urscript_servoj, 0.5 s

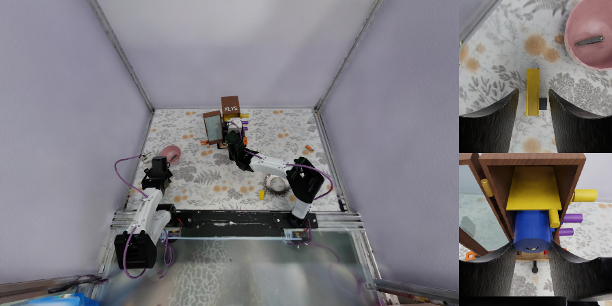R joints 52 102 67 24 47 8, 396 8 220, 99 9 -11, 9 -100 0, 46. L joints 3 46 25 -28 -28 -27, 212 383 80, 57 50 -65, 65 -76 -1, 45. Camera -173 -1 957, 51 2 -86, 1 -100 -2
servoj([0.9077, 1.7741, 1.1729, 0.4216, 0.8117, 0.1345]) # right
rq_move(123) # right
servoj([0.0473, 0.7969, 0.4334, -0.4880, -0.4822, -0.4738]) # left
rq_move(127) # left

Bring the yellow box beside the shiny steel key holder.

servoj([0.8787, 1.8391, 1.2445, 0.4025, 0.8027, 0.1437]) # right
rq_move(255) # right
